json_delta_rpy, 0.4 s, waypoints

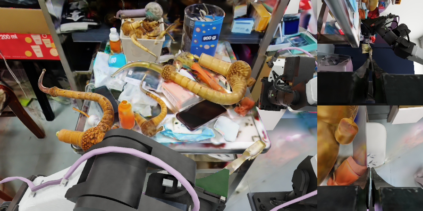R 337 -318 7, 76 -1 -65, -6 -100 -6, 2. L 72 -120 50, 92 -39 -1, 1 0 100, 4. Camera -159 51 550, 67 -4 -74, -4 -100 2

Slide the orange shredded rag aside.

{"right": {"position": {"x": -8.0, "y": 30.5, "z": 3.8}, "rotation": {"roll": 4.1, "pitch": -0.2, "yaw": 1.6}, "grip": 0.06}, "left": {"position": {"x": 0.2, "y": 0.1, "z": -0.2}, "grip": 0.00}}
